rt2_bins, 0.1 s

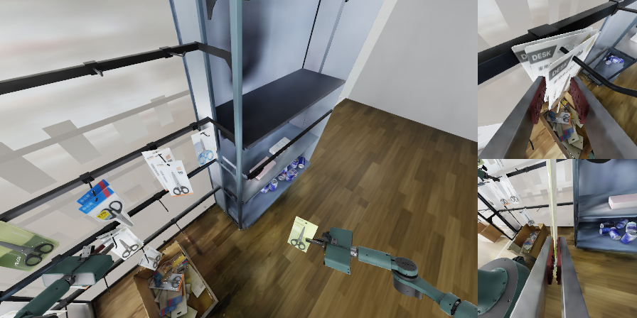R 516 -288 667, 41 78 -46, 82 -54 -20, 2. L 481 516 693, 79 2 -61, 3 -100 1, 25. Base. Camera 303 0 1383, 68 0 -73, 0 -100 0

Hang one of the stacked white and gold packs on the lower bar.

0 128 128 128 128 128 128 255 127 126 128 128 128 128 178 128 128 128
